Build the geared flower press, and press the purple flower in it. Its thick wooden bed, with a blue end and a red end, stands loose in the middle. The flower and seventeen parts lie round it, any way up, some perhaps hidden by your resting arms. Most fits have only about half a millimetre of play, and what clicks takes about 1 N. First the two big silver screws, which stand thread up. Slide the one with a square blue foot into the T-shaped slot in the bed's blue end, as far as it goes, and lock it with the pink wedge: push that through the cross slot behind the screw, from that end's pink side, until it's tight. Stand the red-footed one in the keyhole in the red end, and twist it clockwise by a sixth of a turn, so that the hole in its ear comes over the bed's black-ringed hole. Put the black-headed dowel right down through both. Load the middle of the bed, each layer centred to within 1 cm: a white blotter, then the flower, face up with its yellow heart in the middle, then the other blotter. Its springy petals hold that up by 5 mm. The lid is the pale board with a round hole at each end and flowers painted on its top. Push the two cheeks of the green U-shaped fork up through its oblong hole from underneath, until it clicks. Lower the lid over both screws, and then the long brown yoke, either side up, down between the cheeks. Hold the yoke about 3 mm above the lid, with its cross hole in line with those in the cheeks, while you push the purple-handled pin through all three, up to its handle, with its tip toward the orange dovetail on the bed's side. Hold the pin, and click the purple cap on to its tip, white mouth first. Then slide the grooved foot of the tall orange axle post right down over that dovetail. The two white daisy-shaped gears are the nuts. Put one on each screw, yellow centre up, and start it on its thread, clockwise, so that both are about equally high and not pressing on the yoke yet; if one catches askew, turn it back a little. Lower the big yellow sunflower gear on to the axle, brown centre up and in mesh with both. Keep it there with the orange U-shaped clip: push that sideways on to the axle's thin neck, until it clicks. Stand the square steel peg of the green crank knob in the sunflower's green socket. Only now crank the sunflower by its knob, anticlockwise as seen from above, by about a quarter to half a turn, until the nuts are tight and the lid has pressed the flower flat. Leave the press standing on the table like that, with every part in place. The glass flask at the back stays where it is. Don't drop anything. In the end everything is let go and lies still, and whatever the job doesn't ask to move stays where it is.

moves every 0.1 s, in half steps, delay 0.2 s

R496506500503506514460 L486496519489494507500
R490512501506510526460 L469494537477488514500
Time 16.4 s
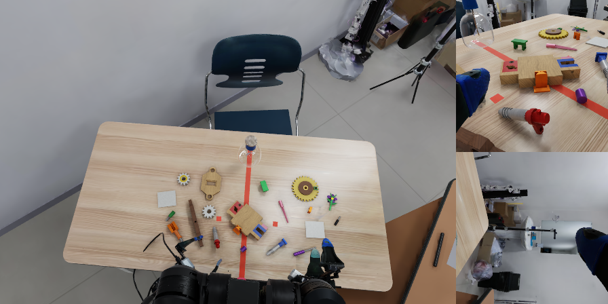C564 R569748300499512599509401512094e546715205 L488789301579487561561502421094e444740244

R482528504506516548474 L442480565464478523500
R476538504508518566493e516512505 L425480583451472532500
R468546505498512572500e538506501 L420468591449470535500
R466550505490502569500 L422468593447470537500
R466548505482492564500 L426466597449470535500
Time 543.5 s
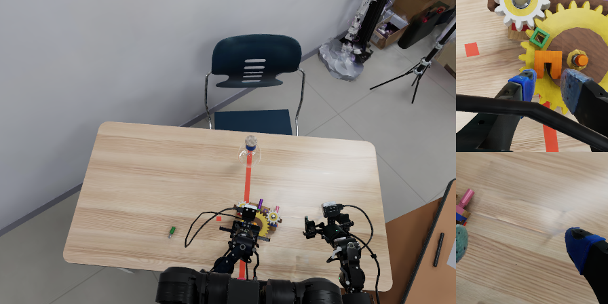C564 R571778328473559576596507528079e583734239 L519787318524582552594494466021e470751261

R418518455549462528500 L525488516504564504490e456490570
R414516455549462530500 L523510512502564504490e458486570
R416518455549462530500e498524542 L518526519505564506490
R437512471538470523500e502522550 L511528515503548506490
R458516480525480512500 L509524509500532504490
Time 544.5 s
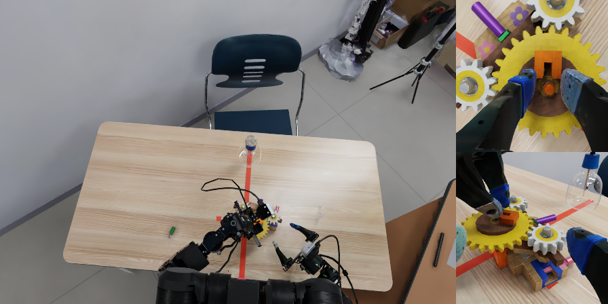C564 R544782315430496571571503570079e577740241 L523790321550583525547498412021e461748278

hold
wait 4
L498504496
L495508490
L495508490
L497506492
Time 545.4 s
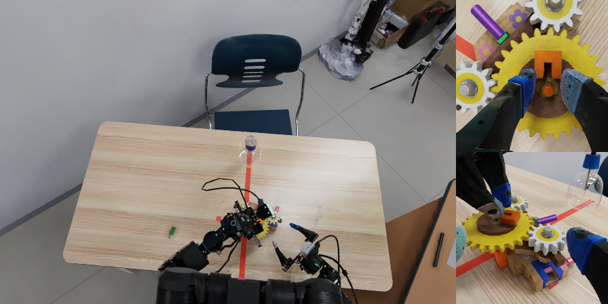C564 R544782314430496571571503571079e577740241 L524790321551582524546498411021e461748278

L500502496
hold
L498502496
hold
hold
hold
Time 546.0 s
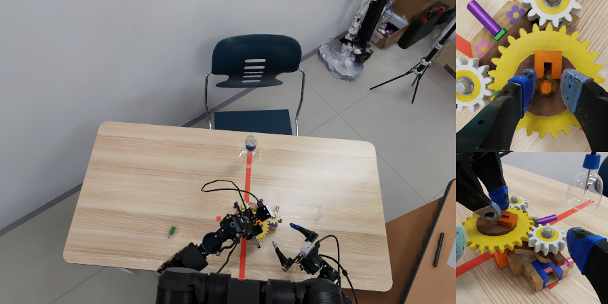C564 R544782314430496571571503571079e577740241 L523791320551582524546498411021e460748278

hold
L496498500498498498490
L490496503
L488498501
L486498501
L488498499
L488498499
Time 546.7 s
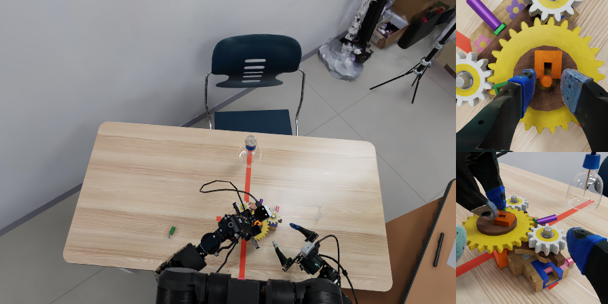C564 R544782314430496571571503571079e577740241 L522791319551582524546497411021e459748277

L490498497
L490498497
L494498501
L496498502
L498498502
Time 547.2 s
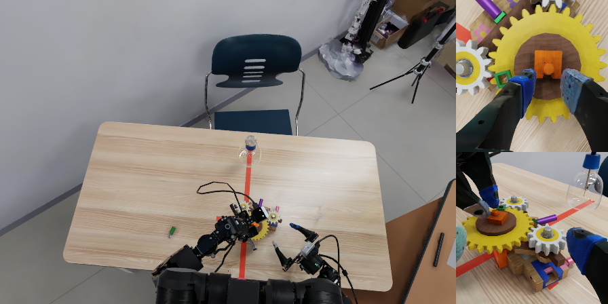C564 R544782314429496571571503571079e577740241 L520791318551583524546497411021e457748276

hold
L500498504
L498498504
L500498504
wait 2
L504500502
L508500503
L506502501498500500526
L504502500498500500525
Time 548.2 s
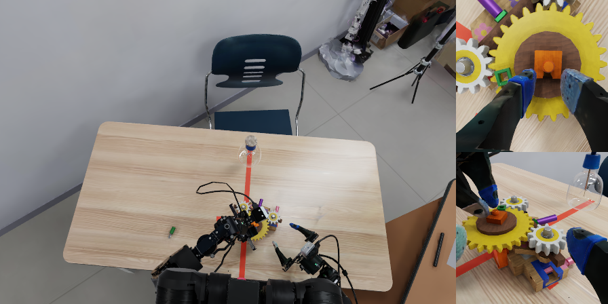C564 R544782314429496571571503571079e577740241 L520791319551582524546497411021e457748276

L502502500500500500520
hold
hold
hold
hold
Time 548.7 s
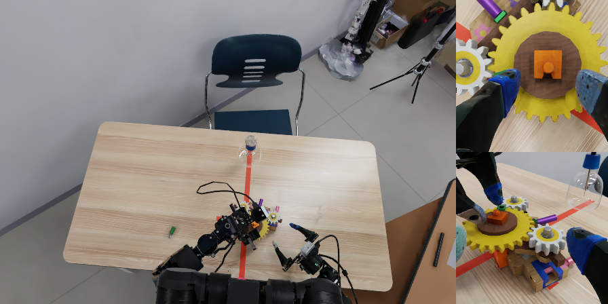C564 R544782314429496571571503571079e577740241 L520791319551583523547496412045e456748276

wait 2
L490482499
L478466496498498502500
L456466498494492505500
L440476497489488507500
L412498502483482512500
L394516501477478514500
L378526505473474516500
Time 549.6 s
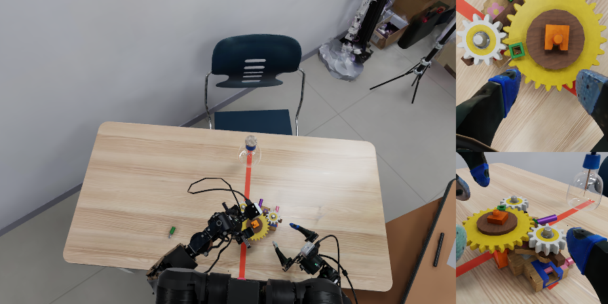C564 R544782314429496571571503571079e577740241 L510784318547586520552491415045e451746276

L374530505471472517500e438462505
L370528507472472519500e439456513
L367522516474472520500
L371520515476472518500
L372522511473472516500
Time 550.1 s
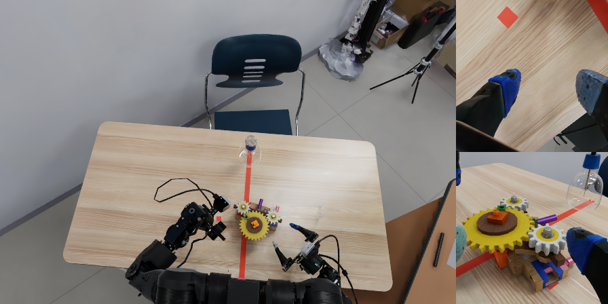C564 R544782314429496571571503571079e577740241 L482790318533594505572479434045e440739276

L374524507471472517500e470462525
L378524509473472516500e475462532
L398530509479478516500
L424536507483482512500
L458532502486490505500
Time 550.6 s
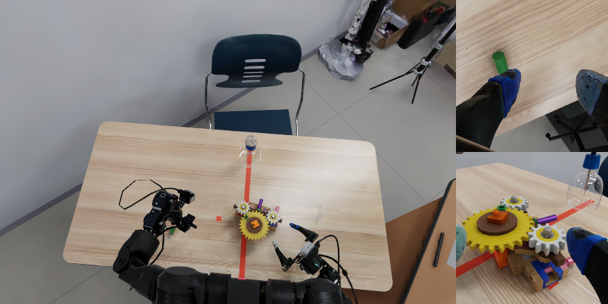C564 R544782314429496571571503571079e577740241 L454796320521597488588476458045e435733281

L478526502492494503500
L494512505e501494514
L498504502e495492507
hold
L494498503
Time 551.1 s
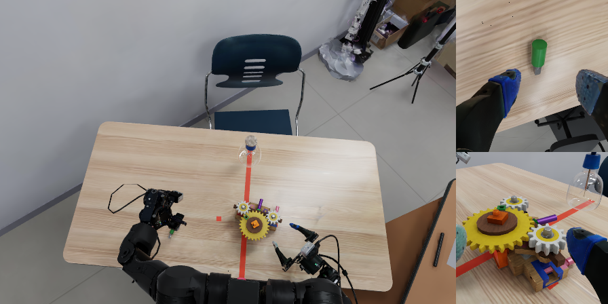C564 R544782314429496571571503571079e577740241 L450801319520596482590475464045e437732285

L496498498
L496500498
hold
hold
hold
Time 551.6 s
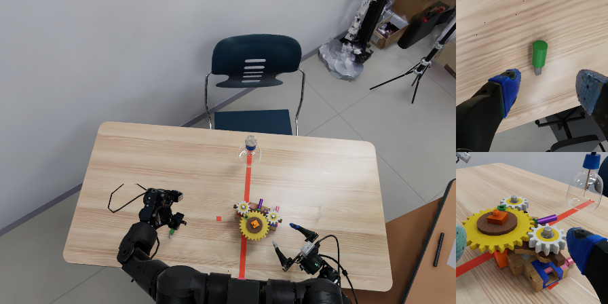C564 R544782314429496571571503571079e577740241 L449801320519597483590476464045e437732286

L500512498501504494483
L498522498501506490483
L497526494499504492490
L502522496499504492500
L504512502499502494500
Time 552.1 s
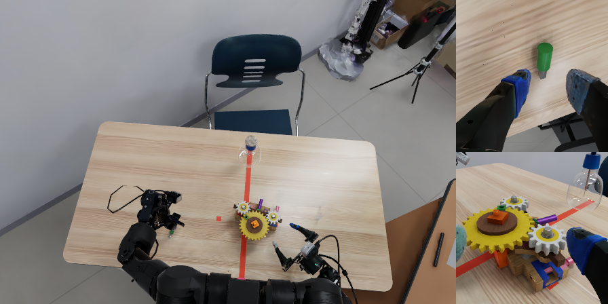C564 R544782314429496571571503571079e577740241 L447804319523596483588472461029e437732286

L502510502
L506512501e501496510
L506514499e503496510
L502512500
L502510502
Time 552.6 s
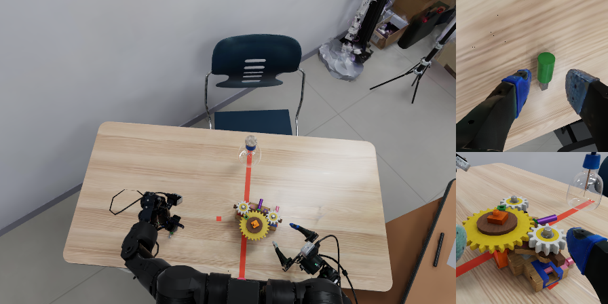C564 R544782314429496571571503571079e577740241 L448808319525595482586469460029e439733288

L506506501500502500471
L504502502500502500471
L502500502502500500485
L502500500500500500488
L502500500500502498488
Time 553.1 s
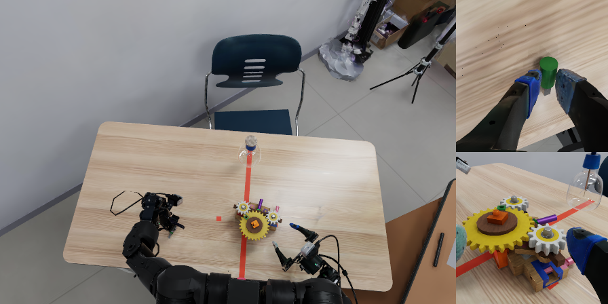C564 R544782314429496571571503571079e577740241 L448809319525595483587470460013e439733288

L502500502500500498488
hold
hold
hold
hold
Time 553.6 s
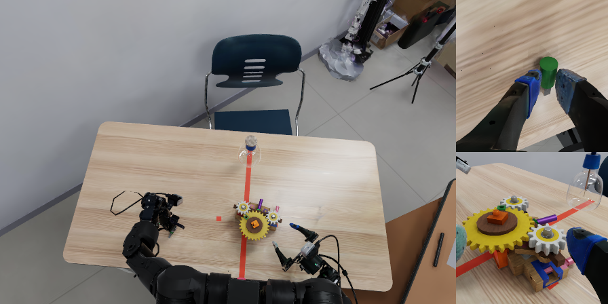C564 R544782314429496571571503571079e575740241 L448809319525595483587470460013e438732287

R431502496 L514478499506502495490
R365504492 L526456500511502491490
R390496488501496506500 L551444504526506482490
R467498491 L562446503536510479490
R510502501 L586450500546514470490
R506502499 L598454499551514465490
R504502500 L610454496551516463490
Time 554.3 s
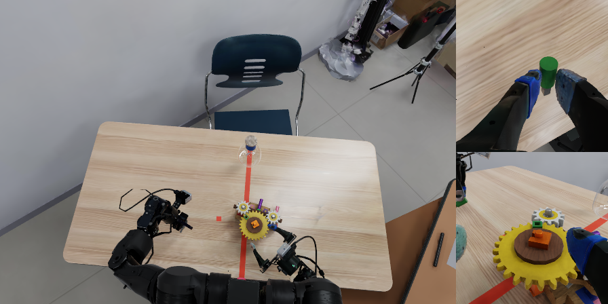C564 R525782313428495570569504572079e569743239 L464797323543590507578467446013e431730278

R504502500 L618454494551516461490
R504502500 L620456493551516461490
L618458490549516462490
L618458494551516461490
L614458498551514461490
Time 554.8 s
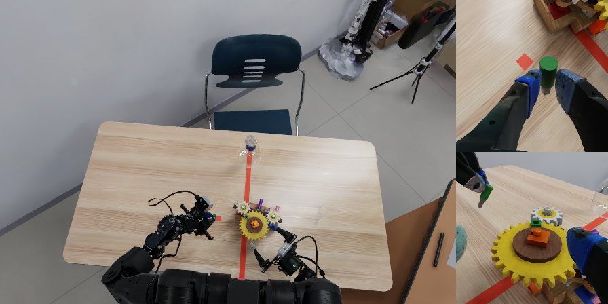C564 R526782313429495570570504572079e570743239 L492787325571559538559478422013e431732270

L600470501543512466490
L585484507536510473490
L557500505522506482490
L535504505513502489490
L514504503506500495490
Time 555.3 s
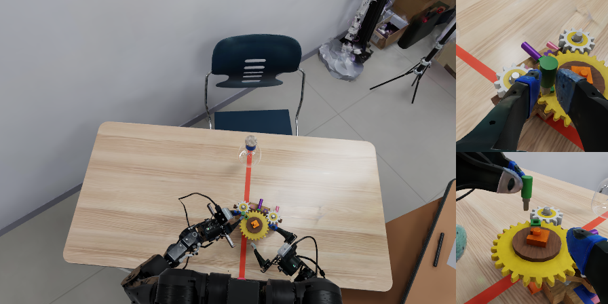C564 R526782313429495570570504572079e570743239 L515783327587522545547495412013e439741268

L506500501
hold
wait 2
L500506500
L498512500498500502490
L496516498496502504490
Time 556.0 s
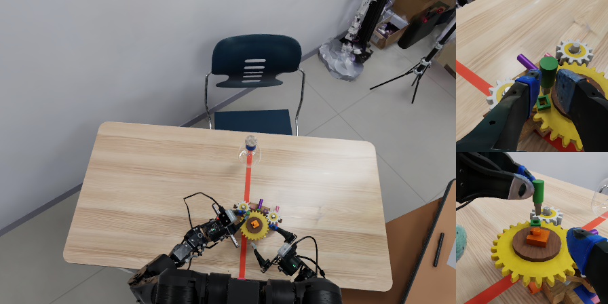C564 R526782313429495570570504572079e570743239 L516784327587519546547496412013e442743269

L498510500
L498504500
hold
hold
hold
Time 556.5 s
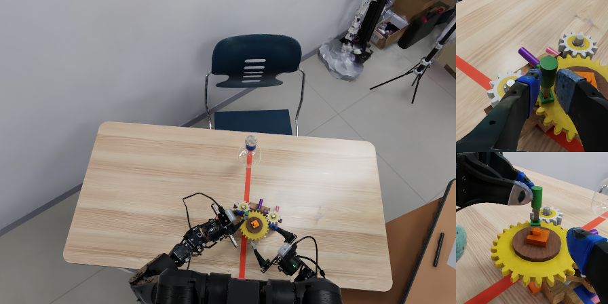C564 R526782313429495570570504572079e570743239 L515786327587521545547496412013e443743269

L500504498
L500510498
L500512498
L502510498
L502508500
L502510500
L500508500
L500504498
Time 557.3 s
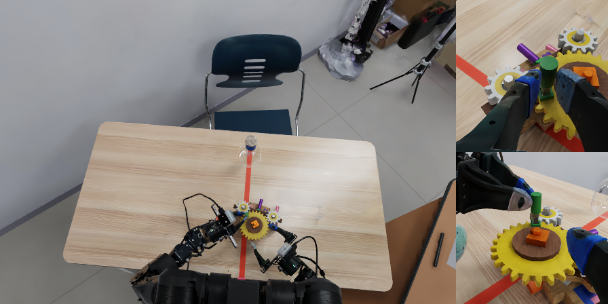C564 R526782313429495570570504572079e570743239 L516788327587521545547496412013e444743270

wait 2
L500504500
L500508500
L500510500
L502508500
L502504500
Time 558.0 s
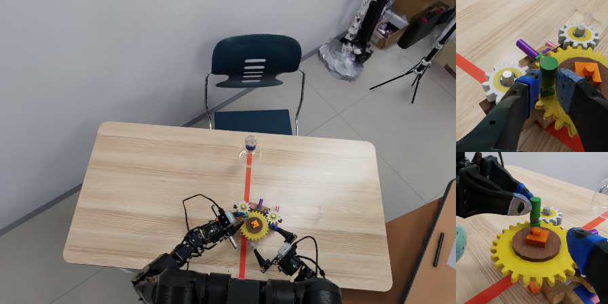C564 R526782313429495570570504572079e570743239 L515790327587522545547496412013e444744270

hold
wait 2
R520504498
R538508497
R558520493
R563524490
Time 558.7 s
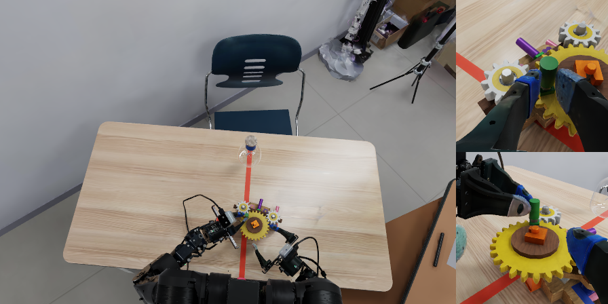C564 R529783312429495570570504572079e571743239 L515790327587522545547496412013e445744270

R557524491
R549522492
R543518492
R538518493
R530516493
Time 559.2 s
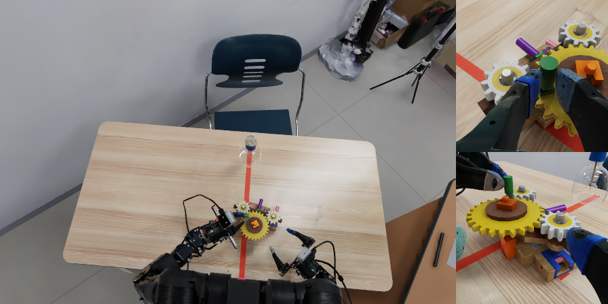C564 R544788311430495571571503570079e575742243 L516790327587521545547496412013e445744270

R522512496
R514508497
R510506497
R510506497
R512508497
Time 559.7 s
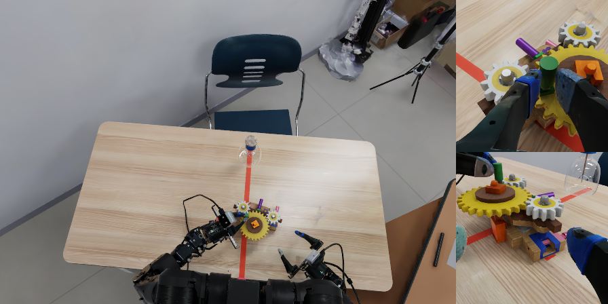C564 R550790310430495571571503570079e576742247 L516790327587521545547496412013e445744270

R512508497
R512506497
R508506497
R502504498
hold
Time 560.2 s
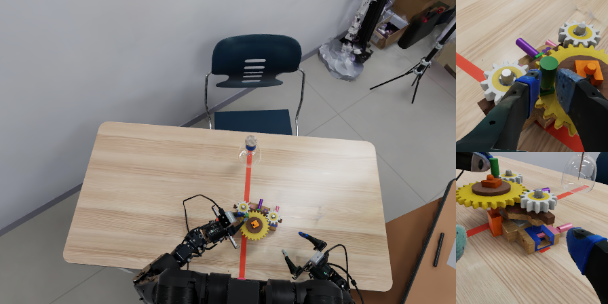C564 R553791309430495571571503571079e576742250 L516790327587521545547496412013e445744270

R496500500
R496502500
R496502498
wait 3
L489500493
L477502484500498502490
L476502478
L480502478
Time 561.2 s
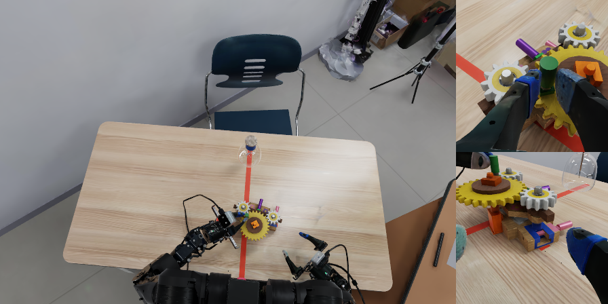C564 R553792309429496571570503571079e576742250 L515790326587521545547496412013e444744269

L488502473
L493504468
L497504468
L499502470
L503504470
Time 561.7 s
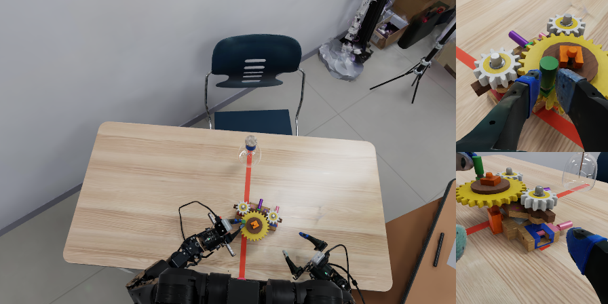C564 R553792309429496571570503571079e576742250 L513790320586521546548497412013e441742265

L506504471496502500490
L512502475
L514500479
L513500485500500498490
L511502487
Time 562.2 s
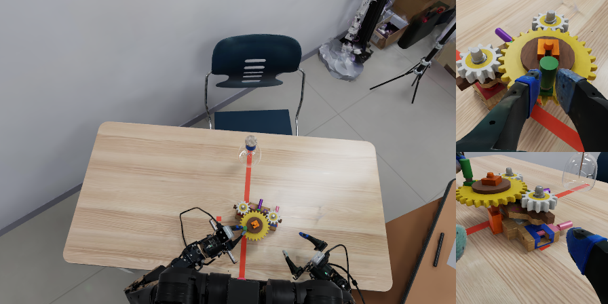C564 R553792309429496571570503571079e576742250 L514790315586522546548496412013e440742262

L513500487
L509500491
L511502489
L515502487
L515502487
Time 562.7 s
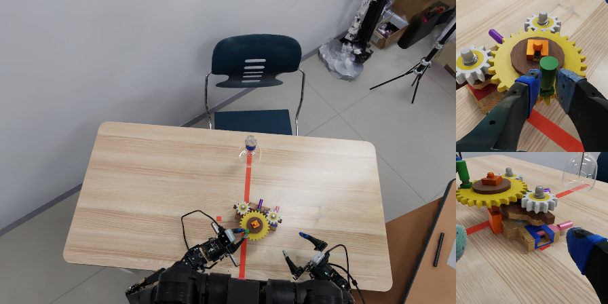C564 R553792309429496571570503571079e576742250 L516790313586521547548497412013e441742261

L511502489
L509502489
L507502489
L507502491
L507502491
L505502492
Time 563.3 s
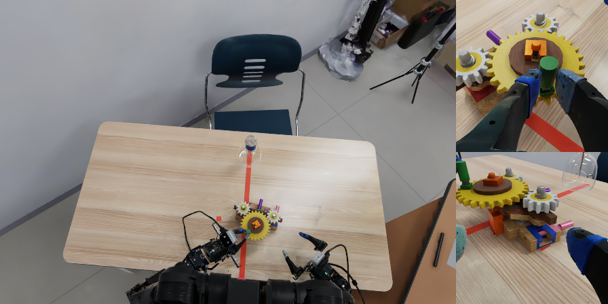C564 R553792309429496571570503571079e576742250 L517790313586521547549497413013e442742261

L503502492
L503502494
L503502494
L501502494
L502502496
L502502496
R513504509488506501460 L485502509500502502490
R526508520474512502460 L470500525500500504490
R542510538456522506460 L467496537
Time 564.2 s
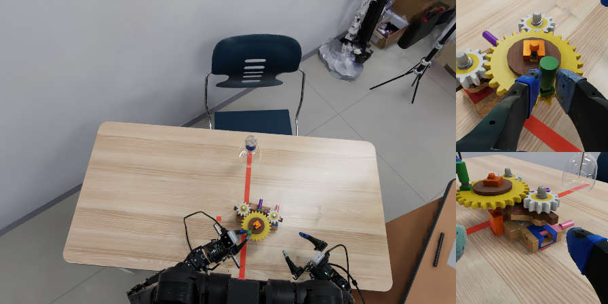C564 R553793309430498571571507570066e577742249 L518790312587521545547495412013e442742261

R547514550442530507460 L466496545504494504490
R531506557441530509466 L474496548506492501490
R517504561441530511484e511490493 L479494552506492501490
R504504566439528511500 L483494554506492501490
R500506570438530507500 L483496556506492503490
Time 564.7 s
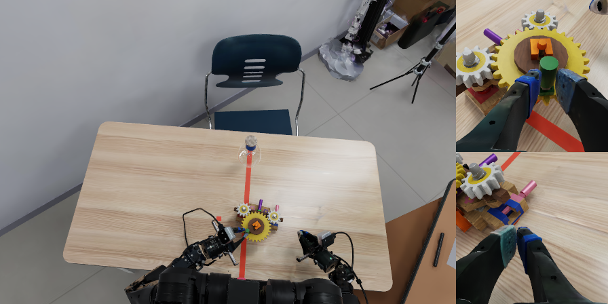C564 R562797321449535579583542536000e578740246 L515790314588521541544493410013e441742264

R485500580441530509500 L489496555504492504490
R471502577441530511500 L494494551504492502490
R459504576441530511500 L502494546504494502490
R446508575439530511500 L506494544504494500490
R446516567447526509500 L501494532504496500490
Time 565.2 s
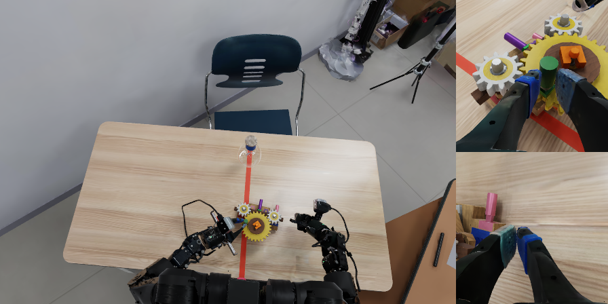C564 R559800338465574557583553482000e574742260 L515790323587522543546494411013e443743268

R449522561457522508500 L496494522504496500490
R463526537470514505500 L494494519504496500490
R478524522484508501500 L493494517504494500490
R493514511494504501500 L491494517504494500490
R500508500 L491494517504494500490
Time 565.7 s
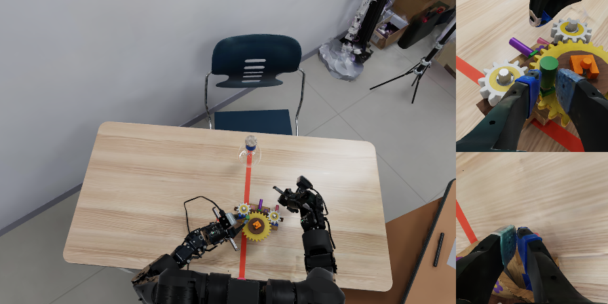C564 R547804352467587536575547453000e564740283 L516790325587522543545494411013e444744269

L493494515
L493496513
L495496508
L496498504
L496498504
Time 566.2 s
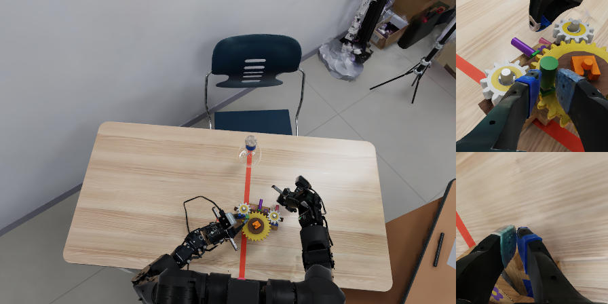C564 R547806351468588535574546451000e563739286 L516790326587522544546495411013e444744269

L498498504
L498498504
L498498504
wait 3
R500506500
R500512500
R498514500
R496510502
R498510500
R498512498
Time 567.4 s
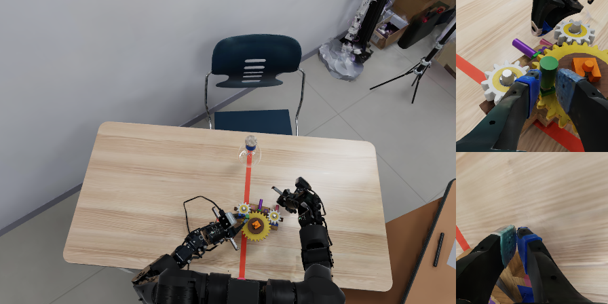C564 R548809351468588535574546451000e562739287 L516790326587522545547495412013e444744269

R498512498
R497510494
R497508490498502500500
R497504494
R497504490
